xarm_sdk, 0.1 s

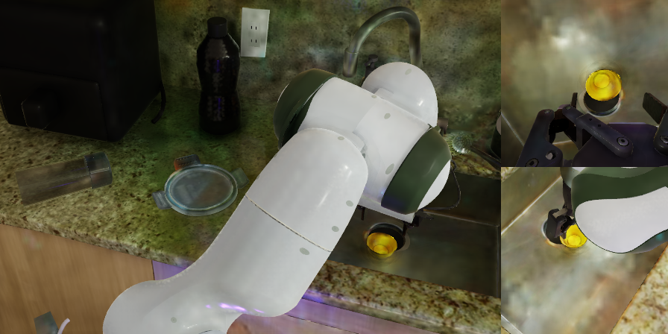R 443 -542 101, 10 -10 -99, 78 62 2, 90. Camera -399 77 1032, 74 -27 -61, -34 -94 0
arm.set_servo_cartesian([442.9, -542.2, 100.6, 179.1, 8.1, 128.5])
arm.set_gripper_position(847)

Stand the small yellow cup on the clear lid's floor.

arm.set_servo_cartesian([444.2, -544.6, 97.9, 180.2, 8.3, 129.2])
arm.set_gripper_position(845)
